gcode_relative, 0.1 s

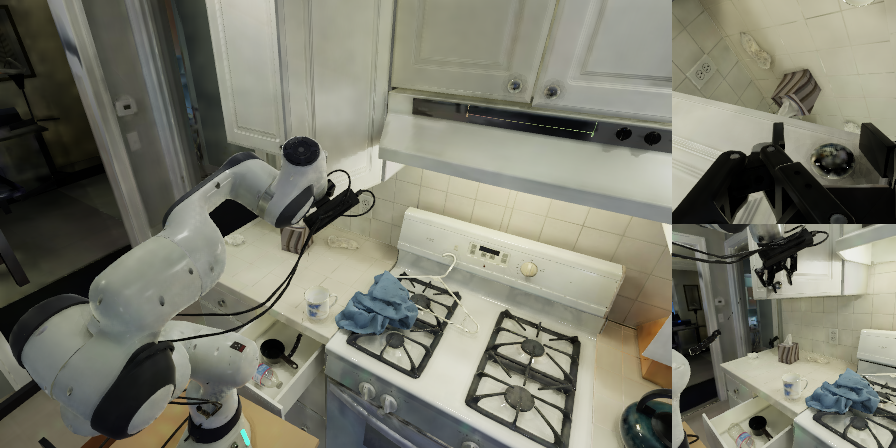R 414 -45 493, 61 32 -73, -76 51 -41, 55. Camera -342 -504 980, 76 39 -52, 46 -89 0

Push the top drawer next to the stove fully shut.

G91 G1 X-1.3 Y-2.2 Z0.6 A0.0 B0.0 C0.0 S55.3
